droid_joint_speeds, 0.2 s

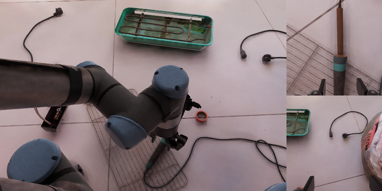R joints -71 -53 -111 -77 81 16, 375 -337 432, 50 1 -86, 1 -100 0, 87. L joints -124 -78 -145 -47 90 -14, 172 1 54, 0 0 -100, -35 -94 0, 53. Camera -126 4 715, 58 11 -81, 19 -98 0

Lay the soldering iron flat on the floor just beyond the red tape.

[0.00, 0.00, 0.00, 0.00, 0.00, 0.00, 0.00, 0.01, -0.12, -0.06, 0.18, 0.00, 0.01, 0.44]
